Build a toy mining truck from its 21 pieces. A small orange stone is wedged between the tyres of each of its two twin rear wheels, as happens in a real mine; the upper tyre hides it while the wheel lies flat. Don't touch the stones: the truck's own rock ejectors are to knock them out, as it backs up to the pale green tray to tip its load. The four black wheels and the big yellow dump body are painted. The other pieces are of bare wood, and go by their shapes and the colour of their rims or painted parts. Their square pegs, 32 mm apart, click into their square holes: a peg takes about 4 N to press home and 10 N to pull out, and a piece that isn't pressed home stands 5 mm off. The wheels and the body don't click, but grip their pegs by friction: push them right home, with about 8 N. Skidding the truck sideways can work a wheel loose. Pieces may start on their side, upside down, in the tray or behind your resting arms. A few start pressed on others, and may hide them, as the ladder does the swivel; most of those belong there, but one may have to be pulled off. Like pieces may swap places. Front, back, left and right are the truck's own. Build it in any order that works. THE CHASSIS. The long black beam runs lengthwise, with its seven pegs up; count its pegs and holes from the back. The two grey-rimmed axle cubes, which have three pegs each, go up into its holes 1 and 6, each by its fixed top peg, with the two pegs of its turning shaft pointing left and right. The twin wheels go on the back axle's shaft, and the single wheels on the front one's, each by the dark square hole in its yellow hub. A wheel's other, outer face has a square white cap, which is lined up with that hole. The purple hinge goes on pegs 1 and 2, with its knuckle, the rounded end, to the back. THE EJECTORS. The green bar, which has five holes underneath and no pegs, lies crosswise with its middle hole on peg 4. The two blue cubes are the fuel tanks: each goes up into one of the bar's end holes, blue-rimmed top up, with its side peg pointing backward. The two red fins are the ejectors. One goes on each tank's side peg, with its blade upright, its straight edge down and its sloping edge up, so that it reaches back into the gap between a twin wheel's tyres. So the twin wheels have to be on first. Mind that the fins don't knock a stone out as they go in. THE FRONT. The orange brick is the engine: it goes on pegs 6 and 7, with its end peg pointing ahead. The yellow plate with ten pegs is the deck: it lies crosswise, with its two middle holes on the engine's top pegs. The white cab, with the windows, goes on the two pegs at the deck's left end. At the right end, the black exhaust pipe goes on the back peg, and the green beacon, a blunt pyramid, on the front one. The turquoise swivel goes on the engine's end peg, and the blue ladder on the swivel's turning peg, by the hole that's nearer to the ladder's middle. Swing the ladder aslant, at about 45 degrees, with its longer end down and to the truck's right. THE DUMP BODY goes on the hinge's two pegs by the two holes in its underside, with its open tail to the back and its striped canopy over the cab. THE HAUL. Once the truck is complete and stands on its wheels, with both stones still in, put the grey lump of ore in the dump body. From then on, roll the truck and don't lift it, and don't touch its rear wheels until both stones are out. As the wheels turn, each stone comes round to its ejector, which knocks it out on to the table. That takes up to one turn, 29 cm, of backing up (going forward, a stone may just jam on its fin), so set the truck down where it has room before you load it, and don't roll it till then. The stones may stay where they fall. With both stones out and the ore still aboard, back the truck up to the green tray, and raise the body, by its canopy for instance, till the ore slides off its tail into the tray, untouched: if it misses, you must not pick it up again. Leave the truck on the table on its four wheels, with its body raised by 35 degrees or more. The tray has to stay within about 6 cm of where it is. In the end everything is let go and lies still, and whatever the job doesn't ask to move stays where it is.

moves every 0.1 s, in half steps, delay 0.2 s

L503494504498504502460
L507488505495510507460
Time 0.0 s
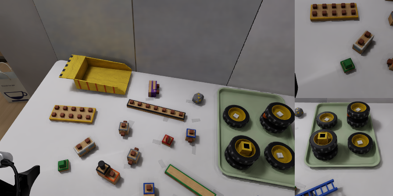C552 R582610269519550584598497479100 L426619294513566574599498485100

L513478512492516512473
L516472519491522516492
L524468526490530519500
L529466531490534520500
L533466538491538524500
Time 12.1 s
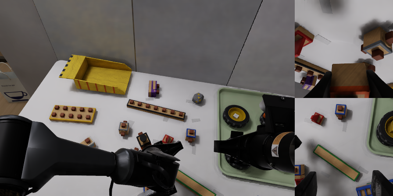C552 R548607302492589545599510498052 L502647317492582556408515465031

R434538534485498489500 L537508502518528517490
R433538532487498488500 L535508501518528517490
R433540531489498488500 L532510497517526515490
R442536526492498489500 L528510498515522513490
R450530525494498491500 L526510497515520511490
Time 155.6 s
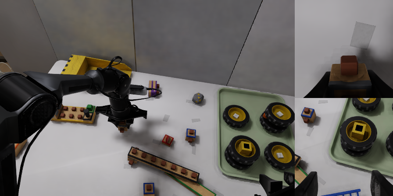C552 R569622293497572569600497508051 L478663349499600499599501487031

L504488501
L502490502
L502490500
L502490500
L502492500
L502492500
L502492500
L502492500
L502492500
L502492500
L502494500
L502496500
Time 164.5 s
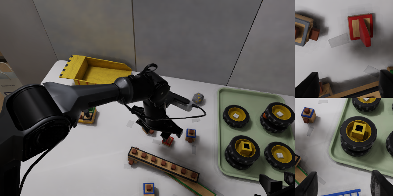C552 R569622292497572569600497508051 L506652334506600499580495440057

L513496473503550495500
L513496473503550495500
L512496471503550495500
L512496471503550493500
L512496471503550493500
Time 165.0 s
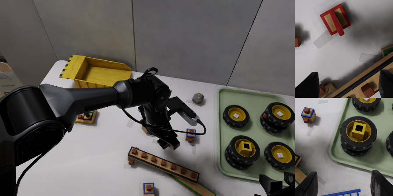C552 R569622292497572569600497508051 L508650330508600499557495418057

L510496471503550493500
L510496471503550493500
L510496471503550493500
L510496471503550493500
L508496472505548495500
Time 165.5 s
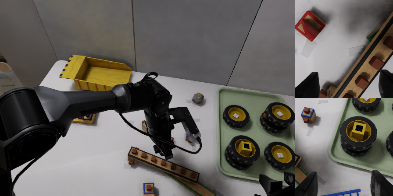C552 R569622292497572569600497508051 L509649325511599498522496402057

L508496472505548495500
L508496472505546493500
L507496474503546493500
L507498476503540493500
L508498478503536495500
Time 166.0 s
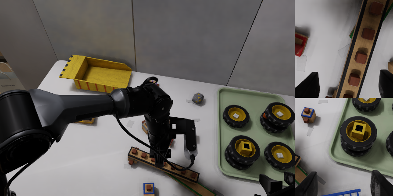C552 R569622292497572569600497508051 L510648320513599498488499401057

L506504480501530496500
L506508482501526496500
L507514486499518496500
L508516490499510496500
L509518492499506496500
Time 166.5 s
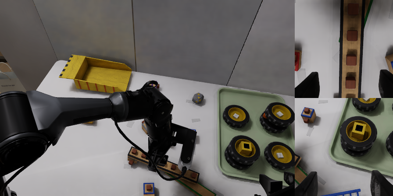C552 R569622292497572569600497508051 L511648317514599497467502406057

L507516492
L505514493
L503510493
L503510493
L503510493
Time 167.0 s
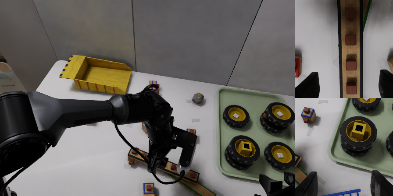C552 R569622292497572569600497508051 L512649316516599498463504407057

L503510493
L501510496
L501510496
L501508496
L501508496
L502508498
L500508498
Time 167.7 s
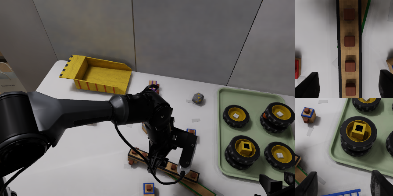C552 R569622292497572569600497508051 L512650316517599497462503407057

L500508498
L502508498
L502508498
L502508498
L502508498
L504522497
L505532497
L507546494
L507556492
L509556494
L509552494
L507542496
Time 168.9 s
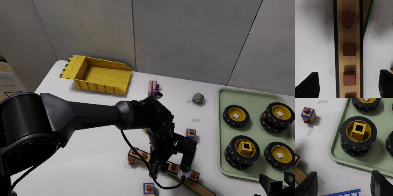C552 R569622292497572569600497508051 L513657315516599496463503407057

L507536496
L505528497
L504522497
L502514498
L500508498
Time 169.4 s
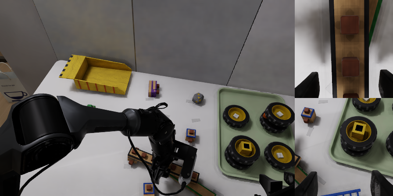C552 R569622292497572569600497508051 L515665315517599496463503407057

L500504498498500502460
L499504496498500502460
L500504498498500500460
L500502498500500500470
L500502498500500500470
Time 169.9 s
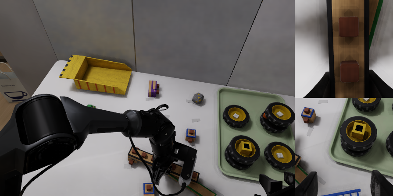C552 R569622292497572569600497508051 L515666315516599496463503407031

L500502498498500500470
L500490500
L500476500
L500462500
L502448502
L503442504
L503444504
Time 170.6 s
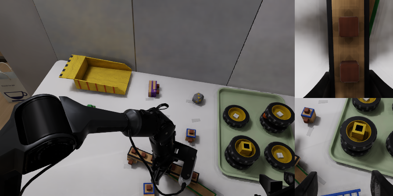C552 R569622292497572569600497508051 L514665314515599495462501408031

L501458506
L501472506
L501480506
L501482506
L501484506
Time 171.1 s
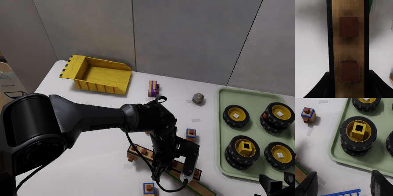C552 R569622292497572569600497508051 L515659314516599494462501408031

L501486506
L501488506
L501490506
L501490506
L501490506
L501490506
L501490506
L501490504
L500494502
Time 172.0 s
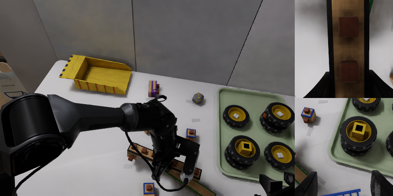C552 R569622292497572569600497508051 L515658314516599495462501408031

hold
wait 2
L496492509500494500490
L494486518500490500490
L488484529500480498490
L480486539502474498490
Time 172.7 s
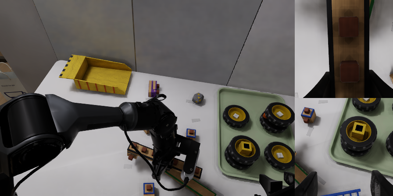C552 R569622292497572569600497508051 L515656315516599495463502407031

L472490551502466498490
L463492557502460500490
L457496558500456500490
L456496560502454498490
L455496559501454496490
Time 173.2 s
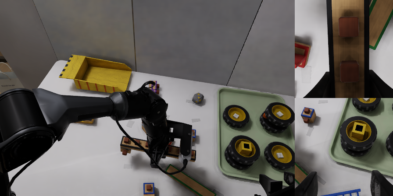C552 R569622292497572569600497508051 L511653322518598499480502402031

L453496559503454495490
L451494557503454495490
L451494557503454495490
L450494553503454495490
L448494552503456493490
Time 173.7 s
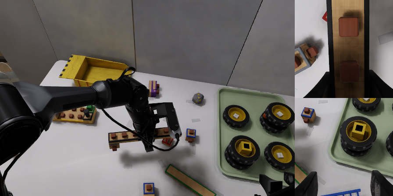C552 R569622292497572569600497508051 L500651335518598507516504401031

L451496547503458493490
L454496542503462495490
L469498529502474498490
L474500524502478498490
L476502521501480496490
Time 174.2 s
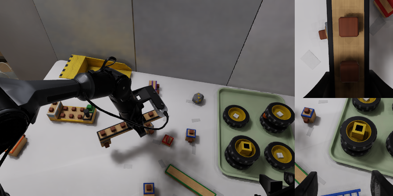C552 R569622292497572569600497508051 L490649344518597513544504410031

L479504517501484496490
L488512511502488498490
L496518503502490498490
L500522500502492498490
L500524500502494500490
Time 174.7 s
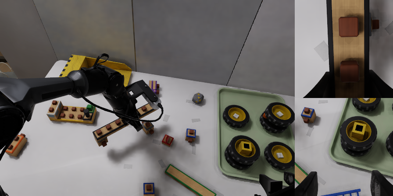C552 R569622292497572569600497508051 L486649347518597516555504416031

L502524500
L504526497
L505526495
L503524495
L503520495
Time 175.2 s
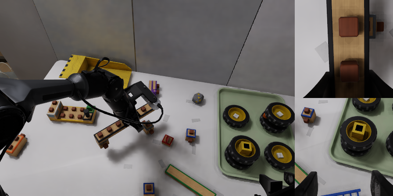C552 R569622292497572569600497508051 L486651347518597518558504419031

L502516498
L501516496
L501516496
L501516496
L502514498
L502514498
L502512498
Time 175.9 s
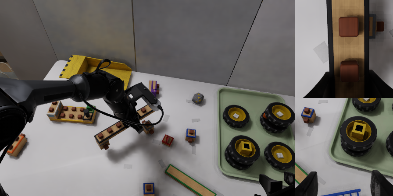C552 R569622292497572569600497508051 L486652347518597518558504419031

L502510498
L502510498
L502508498
L500504498
hold
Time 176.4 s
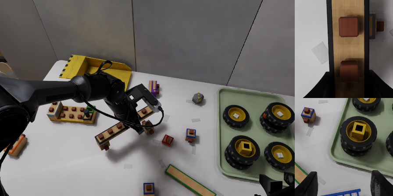C552 R569622292497572569600497508051 L486654347518597518558504418031

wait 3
L505508497
L511514494
L514518489
L514520487
L509514492
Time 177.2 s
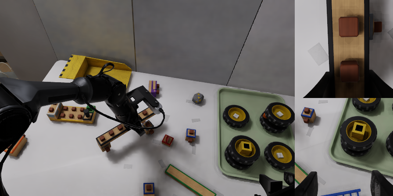C552 R569622292497572569600497508051 L487655346518597517558504418031

L507514494502500500490
L507514494
L505512495
L504512497
L504514497
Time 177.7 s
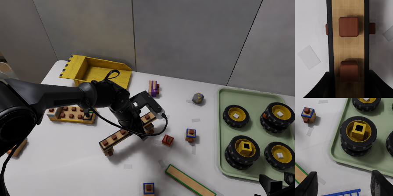C552 R569622292497572569600497508051 L489658344518597518558505418031

L502514500
L502514500
L500508500
L500504500
hold
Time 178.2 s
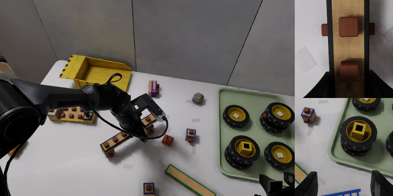C552 R569622292497572569600497508051 L489661344518597518558505418031

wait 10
L500500498
hold
L500504498
L500504500
L500506500
L500508500
